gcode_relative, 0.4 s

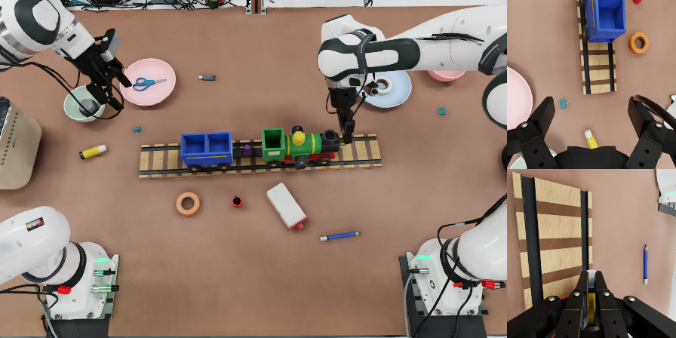R 369 -271 89, -63 -21 -75, -76 -2 64, 10. L 428 372 244, -25 -37 -89, -97 3 26, 87. Camera -94 16 1035, 36 1 -93, -1 -100 -1

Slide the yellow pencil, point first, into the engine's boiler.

T1 G91 G1 X-1.0 Y-0.2 Z0.9 A-0.1 B0.2 C0.1 S32.4
T2 G91 G1 X0.0 Y0.0 Z0.0 A0.0 B0.0 C0.0 S87.1
